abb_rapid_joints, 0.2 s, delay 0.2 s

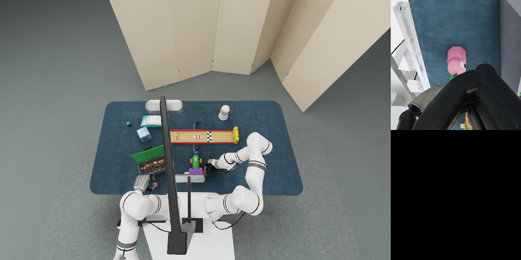R joints 69 -81 4 -110 27 33 -34, 208 -73 37, -47 77 -42, 66 -1 -75, 22, tips -17 97 116, -34 122 143, -32 80 87, -42 81 67, -56 83 55. L joints 69 -102 -56 -111 39 -24 115, 141 259 73, 1 -50 -87, 100 2 0, 39, tips -3 92 123, 13 131 146, 18 80 84, 35 78 77, 50 82 63. Camera -43 -29 1260, 43 1 -90, -2 -100 -2
T_ROB_R: MoveAbsJ [69.0,-81.5,3.7,-109.6,27.0,33.5,-34.5], vmax, fine, tool0;
T_ROB_R: g_MoveTo 21.8;
T_ROB_R: Set_thumb [-16.7,96.9,115.7];
T_ROB_R: Set_index [-34.3,121.8,143.2];
T_ROB_R: Set_middle [-32.1,80.3,86.8];
T_ROB_R: Set_ring [-42.3,81.3,67.0];
T_ROB_R: Set_little [-56.3,83.5,54.5];
T_ROB_L: MoveAbsJ [68.5,-102.4,-56.1,-111.5,38.9,-23.8,114.8], vmax, fine, tool0;
T_ROB_L: g_MoveTo 39.3;
T_ROB_L: Set_thumb [-2.9,91.8,123.0];
T_ROB_L: Set_index [12.7,130.8,146.2];
T_ROB_L: Set_middle [18.2,80.2,84.3];
T_ROB_L: Set_ring [35.1,78.4,76.8];
T_ROB_L: Set_little [50.1,82.4,63.2];

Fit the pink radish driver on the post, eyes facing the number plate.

T_ROB_R: MoveAbsJ [69.0,-81.4,3.7,-109.6,27.0,33.3,-34.5], vmax, fine, tool0;
T_ROB_R: g_MoveTo 3.6;
T_ROB_R: Set_thumb [-16.9,96.5,116.6];
T_ROB_R: Set_index [-34.3,121.1,143.0];
T_ROB_R: Set_middle [-32.1,80.3,86.7];
T_ROB_L: MoveAbsJ [66.8,-106.4,-56.3,-105.7,39.2,-25.7,117.1], vmax, fine, tool0;
T_ROB_L: g_MoveTo 45.9;
T_ROB_L: Set_thumb [-3.0,91.9,122.9];
